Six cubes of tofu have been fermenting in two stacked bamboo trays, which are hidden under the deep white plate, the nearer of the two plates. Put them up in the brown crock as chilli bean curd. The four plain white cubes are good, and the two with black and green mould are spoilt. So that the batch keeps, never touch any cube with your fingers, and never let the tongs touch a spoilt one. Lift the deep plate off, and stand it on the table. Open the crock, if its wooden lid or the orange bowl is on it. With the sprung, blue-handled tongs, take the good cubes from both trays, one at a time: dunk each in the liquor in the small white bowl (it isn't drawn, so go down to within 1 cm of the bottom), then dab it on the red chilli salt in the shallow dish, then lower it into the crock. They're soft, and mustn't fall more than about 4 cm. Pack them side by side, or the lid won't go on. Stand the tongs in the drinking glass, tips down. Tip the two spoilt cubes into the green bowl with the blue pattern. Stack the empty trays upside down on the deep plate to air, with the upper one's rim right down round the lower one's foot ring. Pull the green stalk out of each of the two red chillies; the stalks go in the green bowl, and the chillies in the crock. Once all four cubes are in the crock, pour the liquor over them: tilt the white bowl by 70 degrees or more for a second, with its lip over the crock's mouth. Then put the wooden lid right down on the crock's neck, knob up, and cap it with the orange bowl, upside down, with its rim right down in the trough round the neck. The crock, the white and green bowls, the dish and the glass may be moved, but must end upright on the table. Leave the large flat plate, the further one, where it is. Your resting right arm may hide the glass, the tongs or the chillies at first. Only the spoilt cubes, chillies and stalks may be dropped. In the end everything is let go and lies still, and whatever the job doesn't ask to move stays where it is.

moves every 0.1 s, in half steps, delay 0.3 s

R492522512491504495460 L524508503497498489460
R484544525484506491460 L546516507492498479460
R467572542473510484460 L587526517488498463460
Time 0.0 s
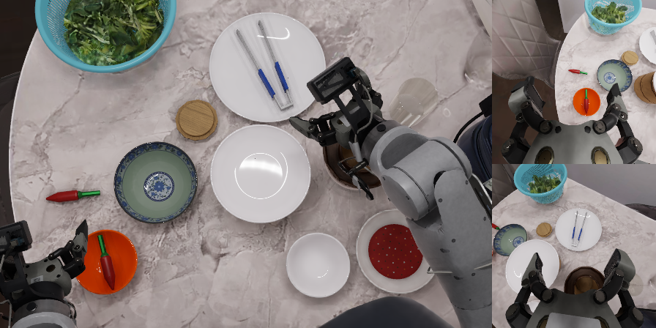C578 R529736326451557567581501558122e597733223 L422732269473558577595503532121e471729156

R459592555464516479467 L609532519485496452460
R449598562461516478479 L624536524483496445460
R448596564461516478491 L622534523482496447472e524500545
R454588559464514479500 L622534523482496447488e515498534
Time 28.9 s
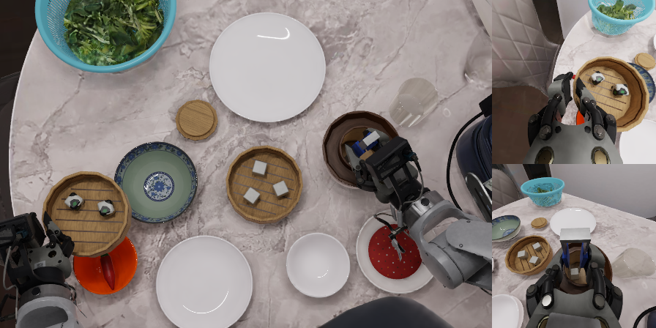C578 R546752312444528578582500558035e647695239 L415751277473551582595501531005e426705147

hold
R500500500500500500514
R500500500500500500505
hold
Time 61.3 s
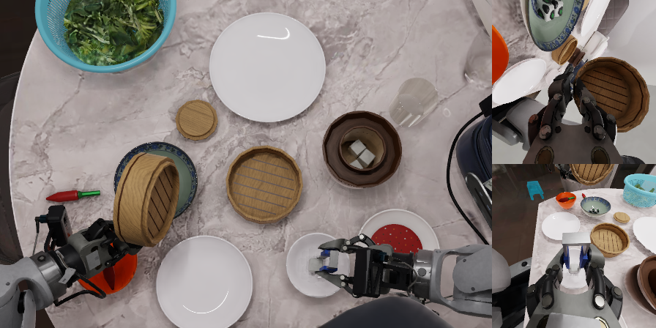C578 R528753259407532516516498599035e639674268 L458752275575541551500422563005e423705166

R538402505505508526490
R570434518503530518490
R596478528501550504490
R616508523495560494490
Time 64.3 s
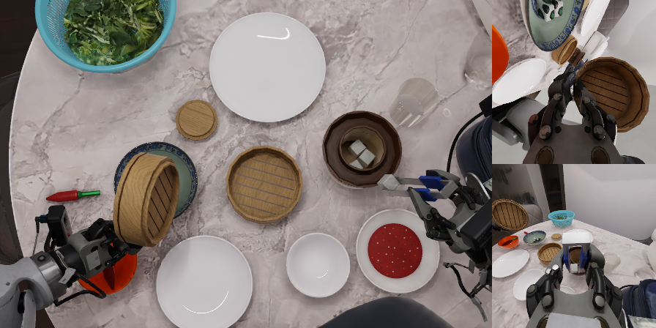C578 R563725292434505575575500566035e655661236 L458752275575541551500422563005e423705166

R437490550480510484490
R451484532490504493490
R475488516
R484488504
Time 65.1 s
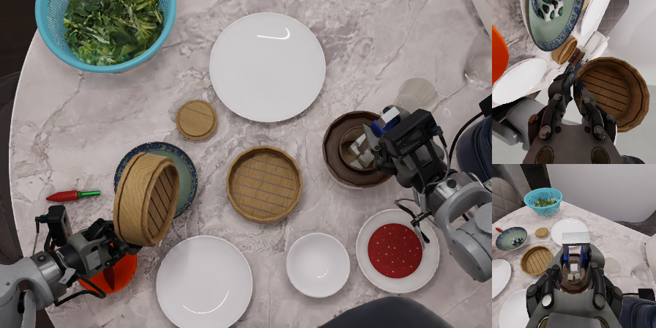C578 R549727314447533578582498556035e651667251 L458752275575541551500422563005e423705166

R496496501
R496496499
hold
hold
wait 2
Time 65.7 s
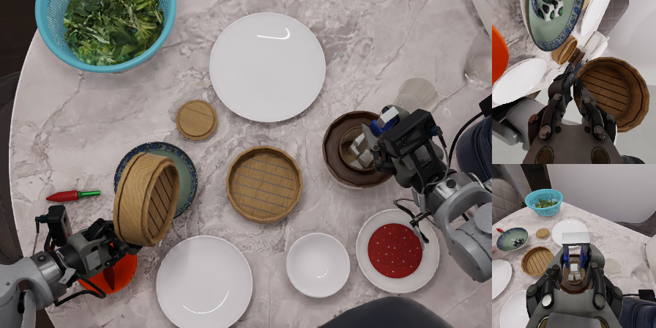C578 R549727313447532578582498557035e650667251 L458752275575541551500422563005e423705166

R496518501
R490538499
R487570494
R483588493
R488586492
R488572490
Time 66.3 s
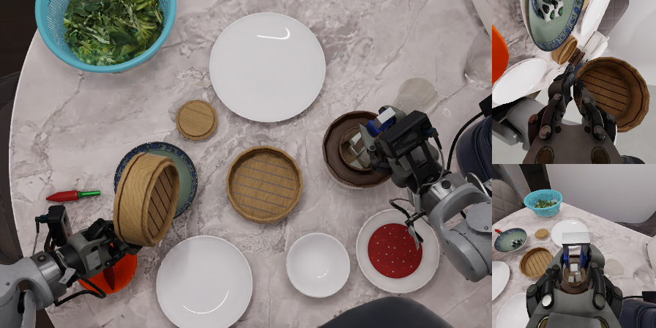C578 R548729314447531579583498556035e649668254 L458752275575541551500422563005e423705166

R494552492
R498540493
R499524496
R499516498
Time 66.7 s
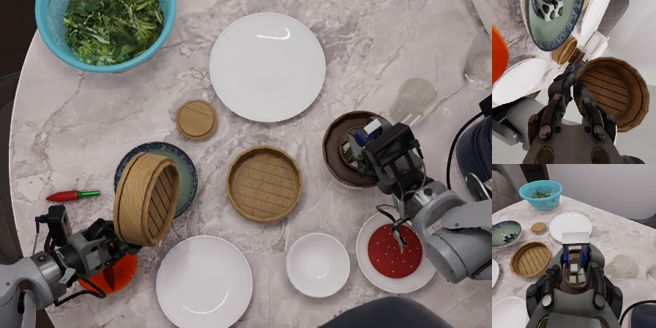C578 R546744314447531579583498556035e640673267 L458752275575541551500422563005e423705166

R499508498
R501506498
hold
hold
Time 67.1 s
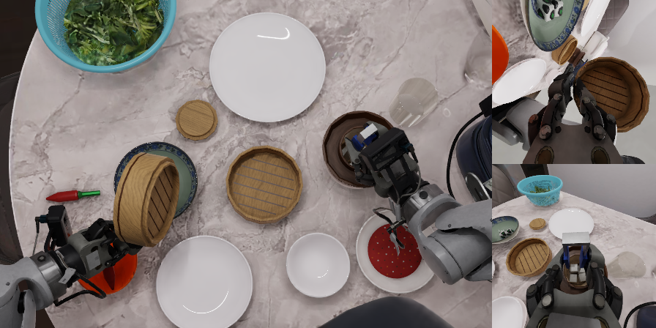C578 R546748314447532579582497557035e638674269 L458752275575541551500422563005e423705166

hold
R501502498498500499514
R500502500498500499505
hold
hold
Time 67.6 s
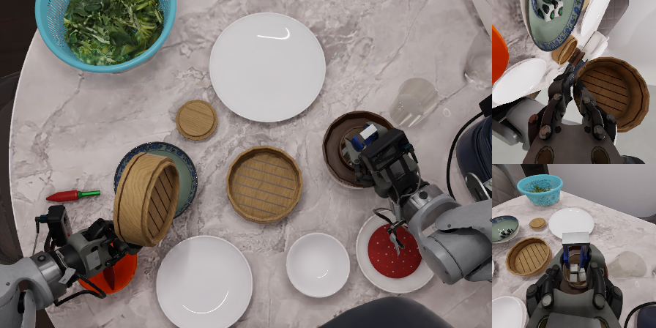C578 R546749313447532579582498557035e637675270 L458752275575541551500422563005e423705166

hold
hold
hold
hold
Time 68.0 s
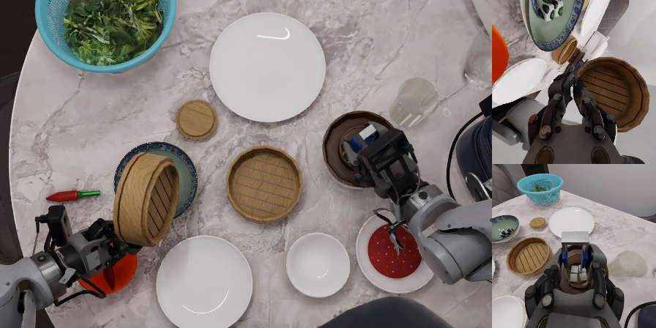C578 R546749313447532578582498557041e638674269 L458752275575541551500422563005e423705166

hold
R504480499
R507458498
R513414500
R516382501
R540394526503508503500
R562422551505514504500
R588466576504520501500
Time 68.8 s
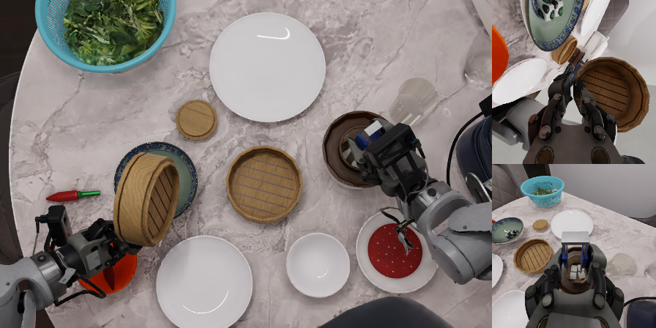C578 R547739312446535577581498558041e644670261 L458752275575541551500422563005e423705166

R597488589504522501500
R597508589500532500500
R587512580500538500500e493498525
R562518560502544501500e478506560
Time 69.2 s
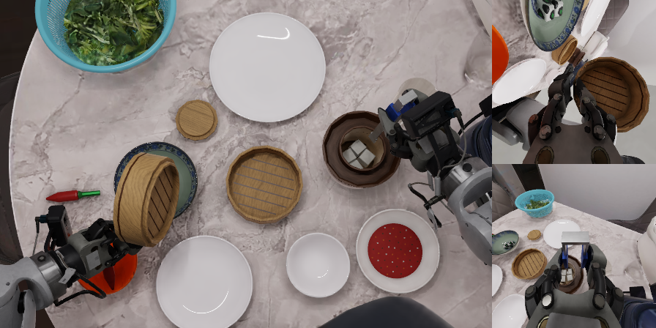C578 R556727320451533581585499552041e653666245 L458752275575541551500422563005e423705166

R545528544501550498500
R515526521498534499500
R498512514502518501500
R498506508502508501500
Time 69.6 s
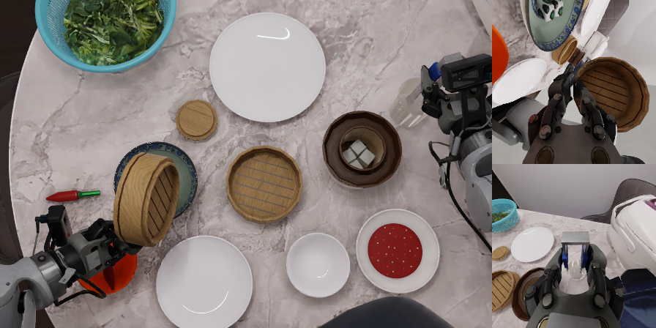C578 R578730338481533593598499520041e651666249 L458752275575541551500422563005e423705166

R495502503
hold
hold
hold
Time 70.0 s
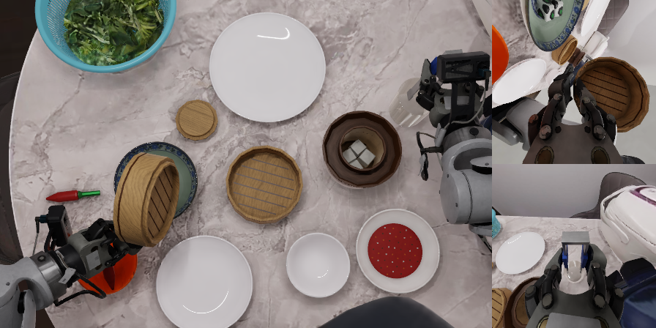C578 R579733340493533594600499507041e646668259 L458752275575541551500422563005e423705166

R500522500
R500544500502498499500
R499586496
R499614496
R497604495
R495578494
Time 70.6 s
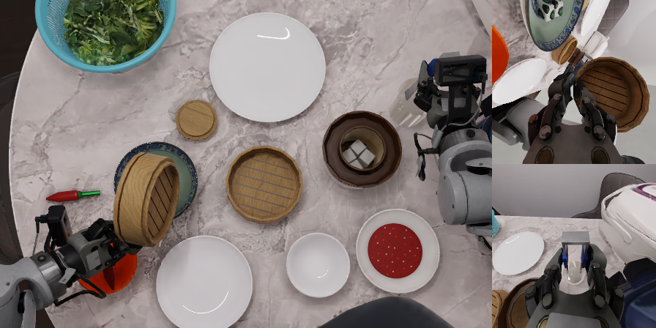C578 R579738341493530595600500507041e643670263 L458752275575541551500422563005e423705166

R495544494
R497524495
R497508497
hold
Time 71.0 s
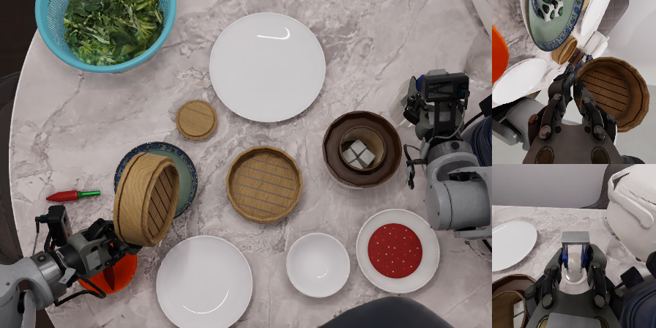C578 R579755341493531595600499508041e635675272 L458752275575541551500422563005e423705166

hold
hold
hold
R500500500500500500522
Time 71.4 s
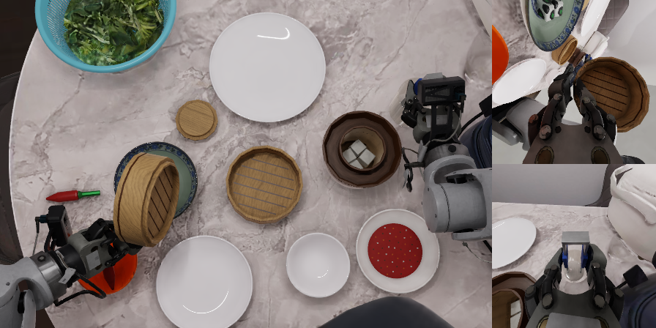C578 R579756340492532595600499508041e634676273 L458752275575541551500422563005e423705166

R500500500500500500522
R500500500500500500514
hold
hold
hold
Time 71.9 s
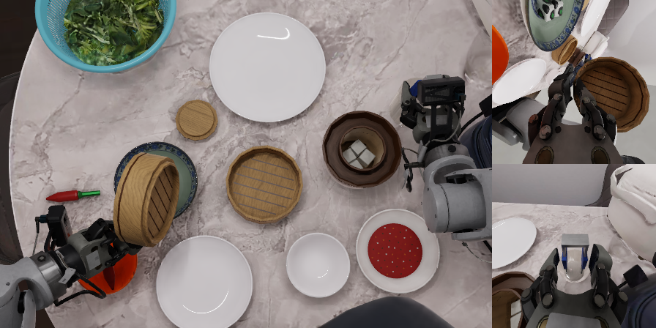C578 R579756340492532595600499508061e634676273 L458752275575541551500422563005e423705166

hold
R502494478
R505486456
R496476422500490500531
R485466402499478502531
R458462400501456504521
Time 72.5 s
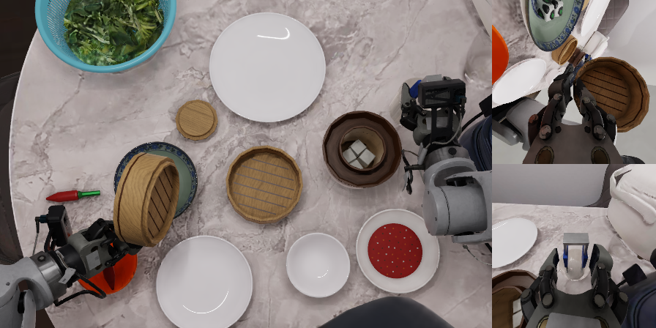C578 R579756339492531595600499508062e635676272 L458752275575541551500422563005e423705166

R438458411503440505505
R429460423503442505500
R425462430502448507500
R410468443497460510500
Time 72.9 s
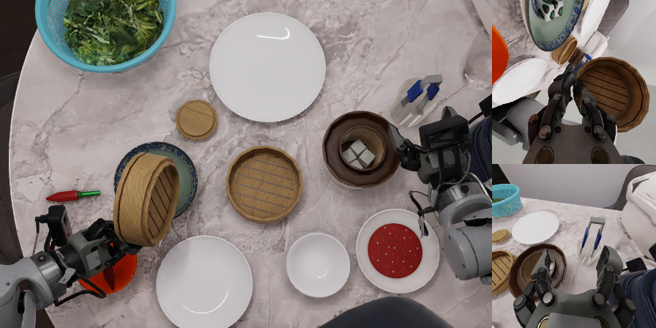C578 R572749322474529592596500528092e642672264 L458752275575541551500422563005e423705166

R403474453493468508500
R384476456492472512500
R381480459490476512500
R373482457488476511500
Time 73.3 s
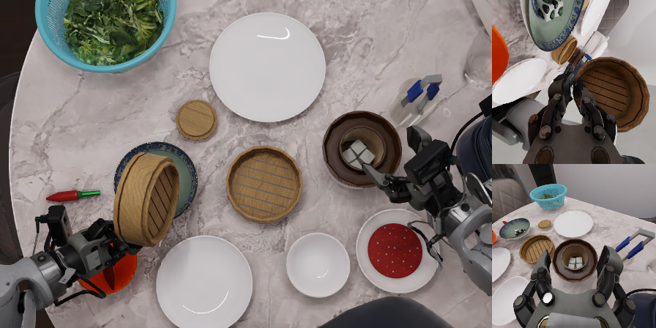C578 R553742306438527573577506563092e648668256 L458752275575541551500422563005e423705166

R373480457488476511500
R373480457488476511500e445542553
R375482457488476511500e443546546
R380486455486478513500
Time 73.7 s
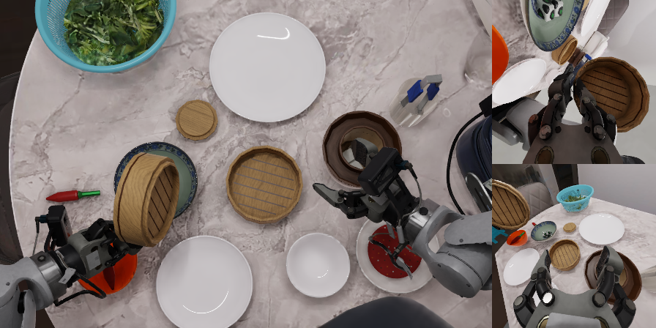C578 R530739298425527560565517574092e640673267 L458752275575541551500422563005e423705166

R378486454486478511500
R376482455488476511500
R376482455488476513500
R386484461490478512500e426542524
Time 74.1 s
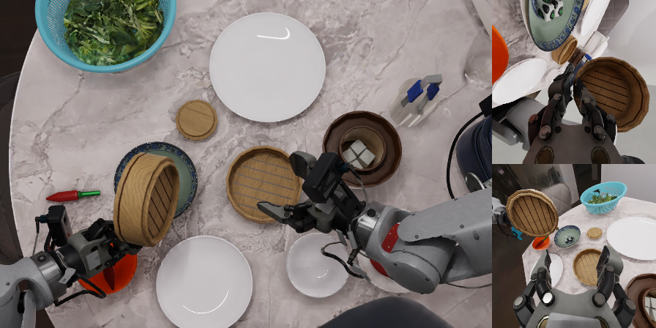C578 R506736290415526546552528581092e627680277 L458752275575541551500422563005e423705166

R396484463491480510500e433542514
R431490474494488507500
R455494483496492505500
R480500490
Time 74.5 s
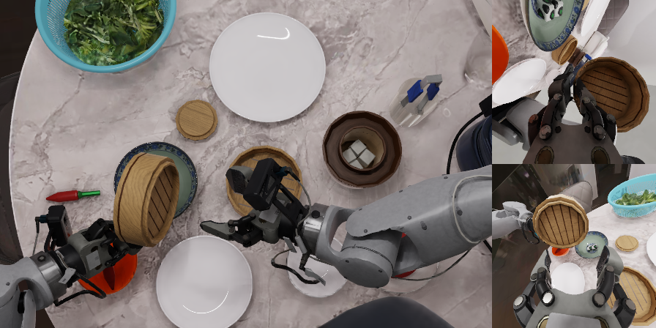C578 R483733282407522530536538585092e613686284 L458752275575541551500422563005e423705166

R492502498
hold
hold
hold
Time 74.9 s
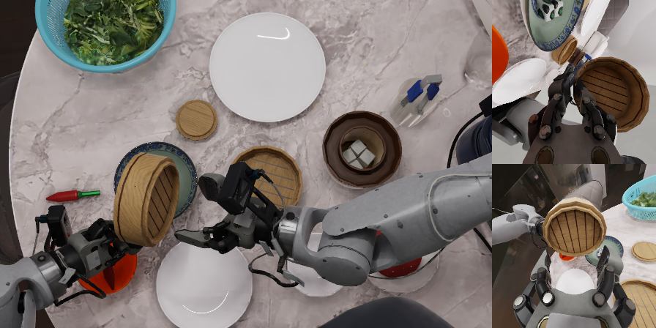C578 R475731279405520525531541586092e606690285 L458752275575541551500422563005e423705166

hold
R482502503
R467504507499498502500
R454504507
R451508511
R461504505
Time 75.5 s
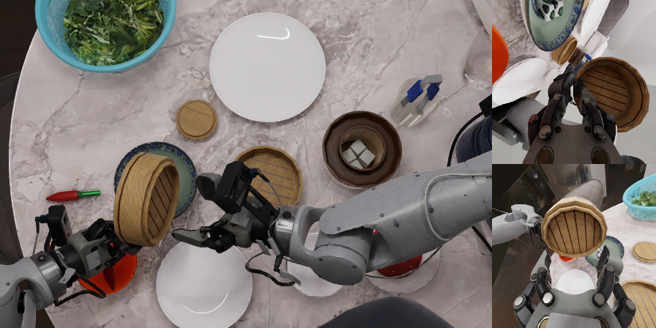C578 R473732279405520524531542586092e604690286 L458752275575541551500422563005e423705166

R476502503
R489502501500500500529
R496502501500500500529
R500500500500500500519
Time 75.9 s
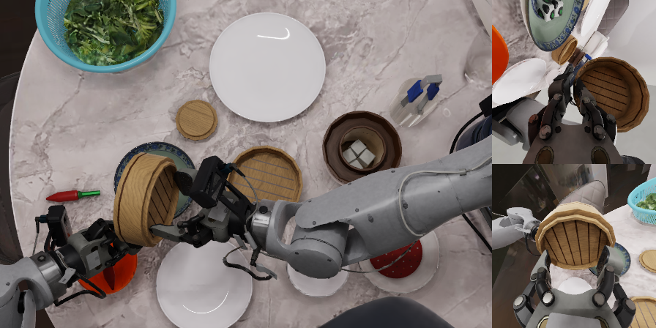C578 R466733281405519524530542586092e598692287 L458752275575541551500422563005e423705166

R499498496499498502516
R499498496499498502516
R499498496500498500516
R499498496500500500516
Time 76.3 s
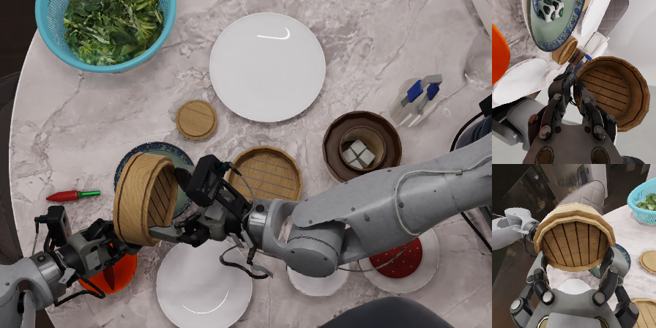C578 R465733282405519524530542586105e596693287 L458752275575541551500422563005e423705166

R499500496500500500516e503506497
R499500496500498500516
R499500496500498500516
R499500498500498500516
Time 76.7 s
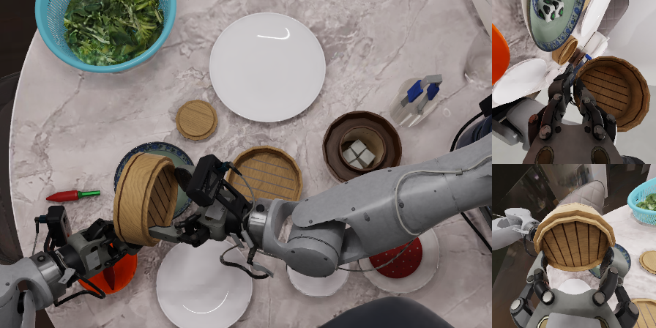C578 R465733282405519524530542586105e597693287 L458752275575541551500422563005e423705166

R499500498500498500516
R499500496500500500516
R499500496500500500516
R499500496500498500516
R499500498499498502516
R499500498499498502516
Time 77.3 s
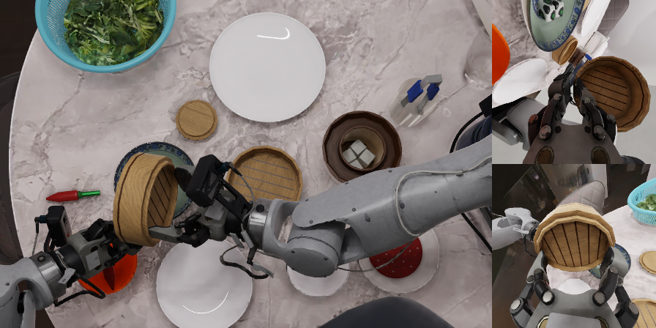C578 R465733282405519524530541586105e597693286 L458752275575541551500422563005e423705166

R499500496500500500516
R499500496500500500516
R499500496500500500516
R499500496500500500516
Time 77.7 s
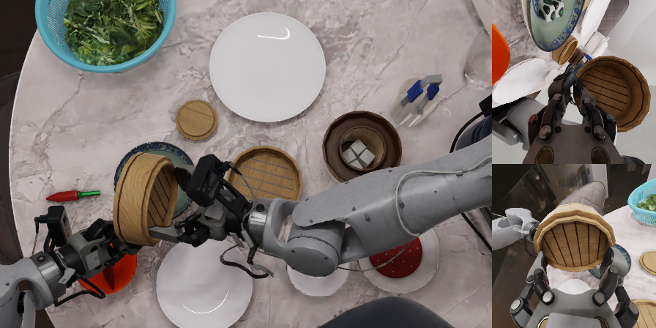C578 R465733282405519524530542586105e597693286 L458752275575541551500422563005e423705166

R499500496500500500516
R499500498498498499516
R499500498498498499516
R499500496500498500516
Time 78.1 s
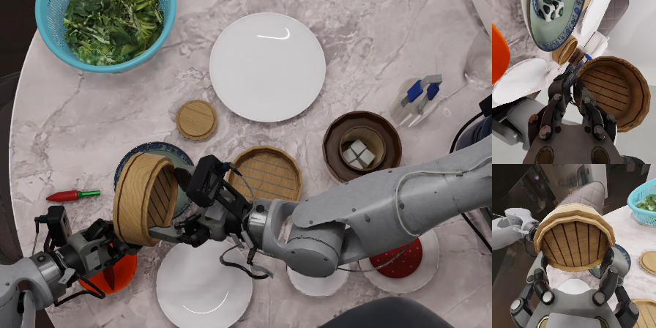C578 R465733282405519524530541586105e597693286 L458752275575541551500422563005e423705166

R499500496500500500516
R499500496500500500516
R499500496500500500516 L501500502500500500520
R499500498500500500516 L501500502500500500520
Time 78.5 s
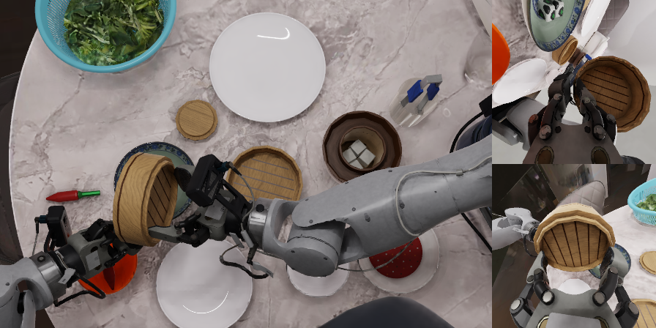C578 R465733282405519524530542586105e597693286 L458752275575541551500422563005e423705166

R501500498500500500516 L499500502500500500516
R503502505500500500516 L496502499
R503502505500500500516 L496502499
R502500507500502500516 L496502499
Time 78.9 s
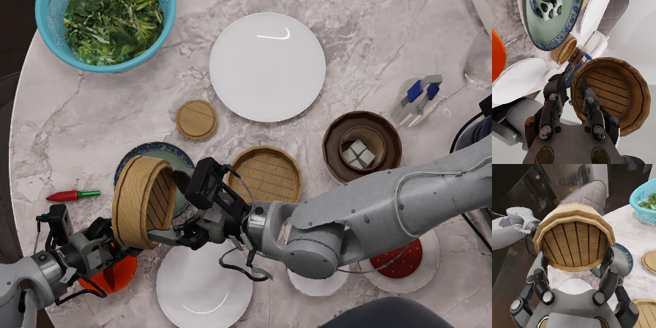C578 R464733280405519523529542586105e597693286 L459751275575541551500422563022e423706167

R501500504500502500516
R499498502500500500516 L473508507501500502500
R499498502500500500516 L448512514
R518498495501500498516 L424520547511518532500
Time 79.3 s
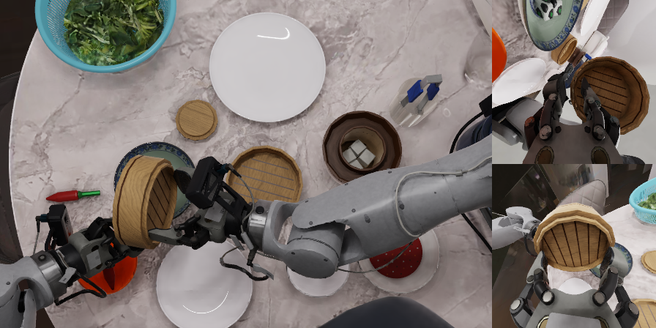C578 R464733281405519523530542586105e597693286 L459751275575541551500422563024e423705167

R536496490501498496516 L414524573520534560500
R537520473502490471516 L430508575527542572500
R528542462502486449516 L450506556528544575500
R517538457504482443516 L476504531528546577500
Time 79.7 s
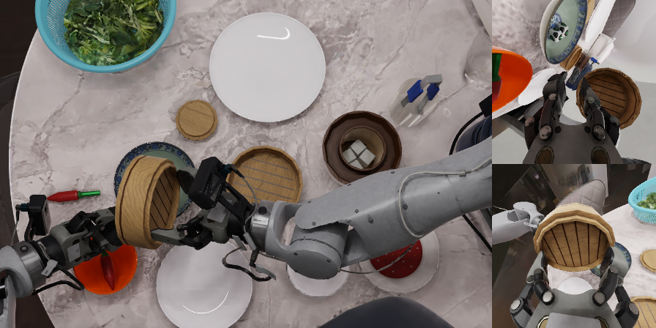C578 R467733280405520523530542586105e598692287 L447756280573550547518420558024e421703175

R512536453506480443516 L487502515528544577500
R510538453506480443516e436462521 L496498507528546575500
R510540451504480443516e420464516 L494500505526546576500e489488486
R507538454504480443516 L496500507525544572500e493494488
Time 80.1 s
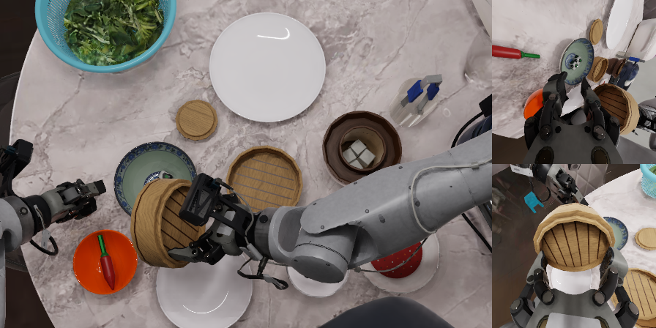C578 R473743273416553515534529589105e596684290 L437758290551576540572437529024e419695188

R507538456507480442516 L500500506523540563500
R508542457507478442516 L500504500514528544500
R509544455507478442516 L502500501509518528500
R510544457507480442515 L500498500504508514500
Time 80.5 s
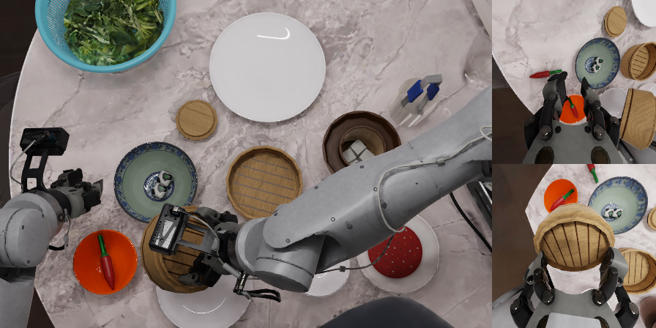C578 R477753263445583507531513594105e580676292 L434758292519587545598482493024e416692185

R509544455507480442515e370488445
R503546470505486460515e410510453
R495550480504492480515
R503542490501496490515
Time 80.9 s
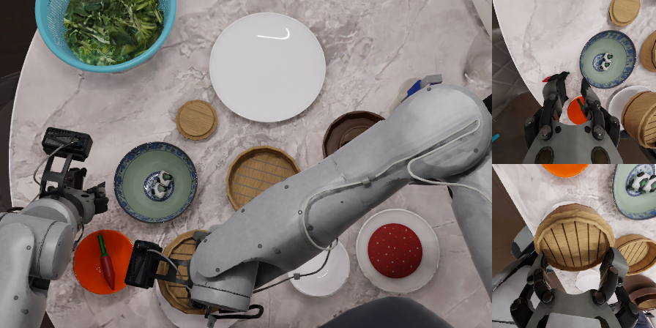C578 R481763255484599504521499598105e556669288 L435758292509587548598500482024e415690184

R504528495501498496515
R502512499501500498515
R502506501500500500515
R502502501500500500515
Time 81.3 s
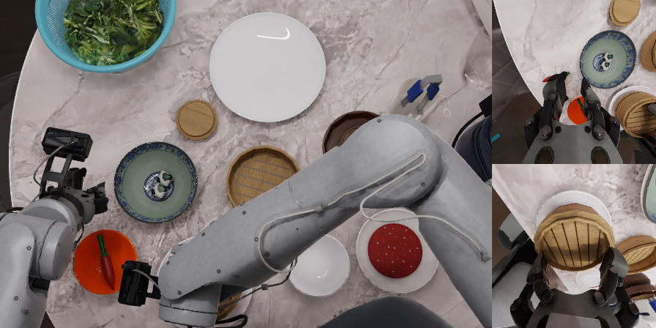C578 R481771251498600505515495599105e545671282 L435758292508587548598501482024e415690184

R502502501500500500515
R502502501500500500515
R502502501500500500515
R500502500501500498515
R500502500501500498515
R498506499501498498515
R500508500499498498515
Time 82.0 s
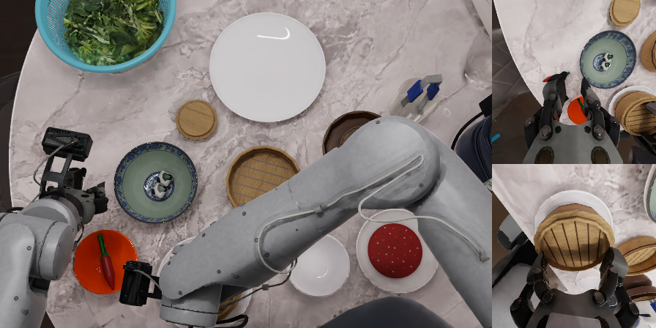C578 R481772251498600505515495599105e545672282 L435758292508587548598501482024e415690184

R500510500499500498515
R500512500500502500515
R501510498500500500515
R500506500500500500515
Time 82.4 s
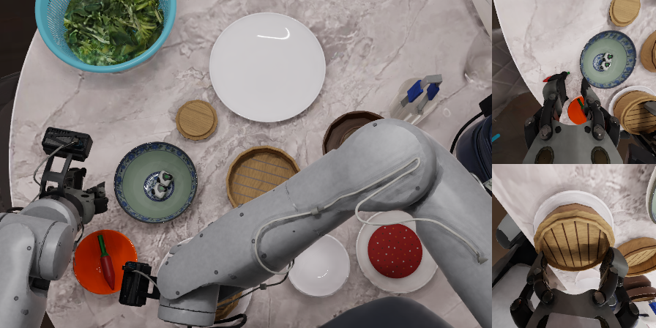C578 R481773251499600505514495599105e544672281 L435758292508587548598501482024e415690184

R500504500500500500490
R498502499500500500490
R499500502500500500491
hold
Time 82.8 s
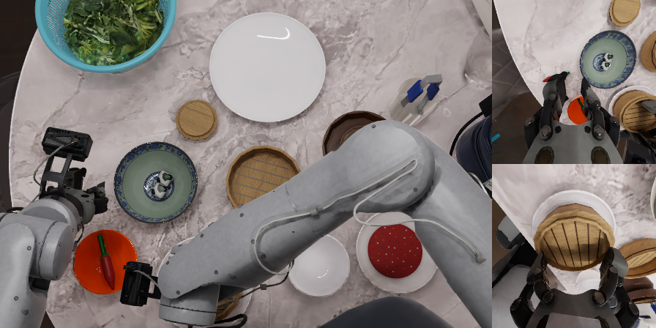C578 R481774251499600505515496599105e544674281 L435758292508587548598501482024e415690184

hold
R500500500
hold
hold
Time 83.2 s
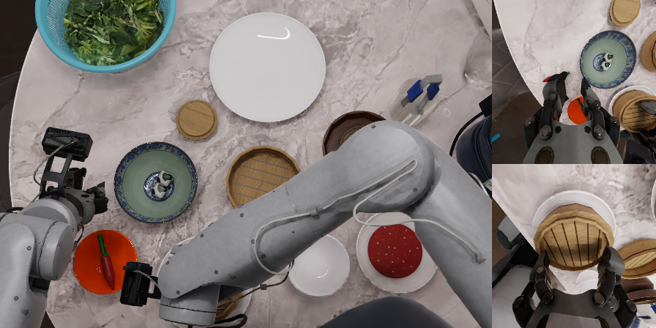C578 R481775251499600505515496599096e545673281 L435758292508587548598501482024e415690184

hold
R499478502
R501456504
R518432530492510512500
R537422559485518523500
R553420582481524528500 L526504505
R554420585481524530500 L551508511
R557422583481524530500e678498527 L597514516
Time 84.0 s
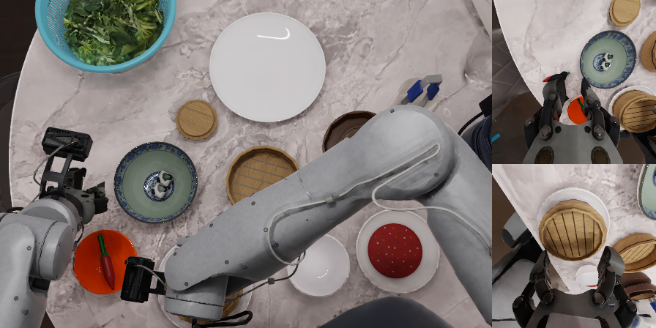C578 R483766254494600501518500598096e552669285 L435758292508587548598501482024e415691185

R556422585481526530500e674504505 L622520519498502499500
R557424583481526530500 L638524519
R557424583481526530500 L638524519
R558422586481526530500 L635530514e564548546
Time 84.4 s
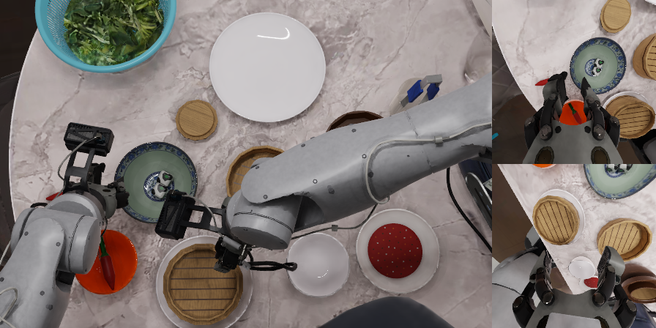C578 R493750269474596490530518594096e584666294 L446759295507587549599502483024e419693189

R558422588481526530500 L634534512e571550542
R554428580484524527500 L624534509
R549436575486522525500 L614532510
R535454552491516518500e551510467 L579526506501502498500
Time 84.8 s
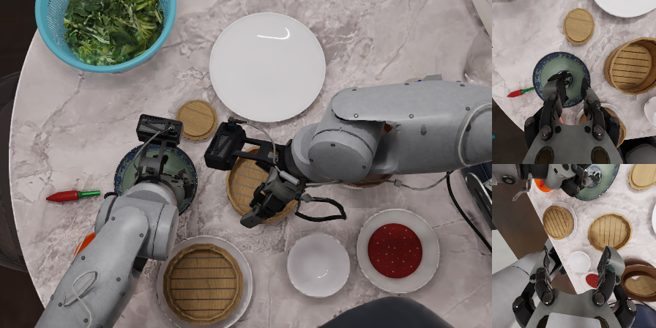C578 R504735284452586482538538584096e611666289 L471764299507587549598502482024e429700199

R523472536493512510500 L554518501
R509488511494504505500 L521510500
R505496506 L513504500
hold
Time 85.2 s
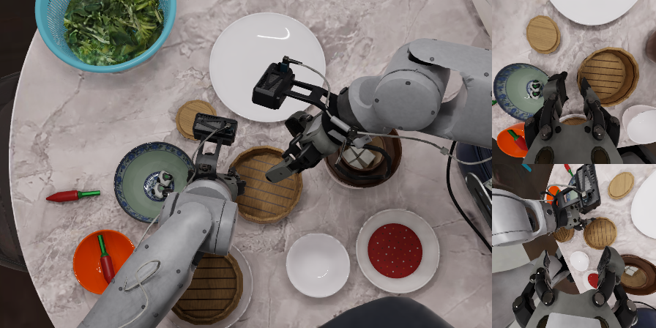C578 R512724296438576482541551576096e626666281 L490769301508587549598501482024e440706205

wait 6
L501514498
L501526498
L501536496
L501536496
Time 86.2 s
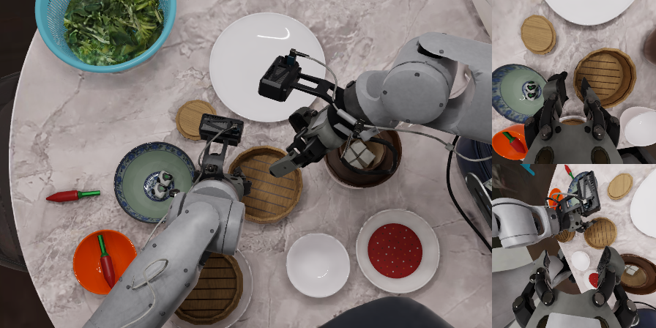C578 R513723297437575481541553574096e627667280 L492769301508587549598501482024e441706206

L501522496500500500476
L501508496500500500476
L502500501500500500487
hold
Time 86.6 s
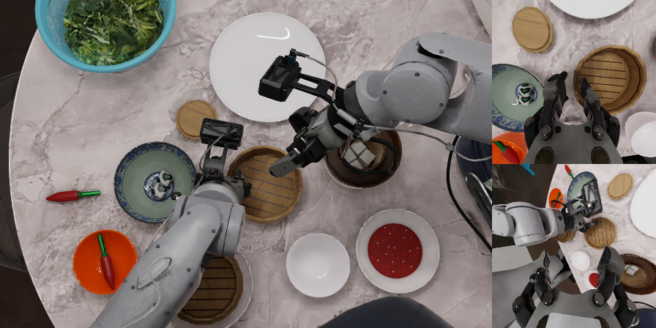C578 R513723297437575481541553574096e627667280 L492775301508587549598501482024e443708205

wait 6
L500482500
L500464500
L496444501499498489496
L492436500496494478496
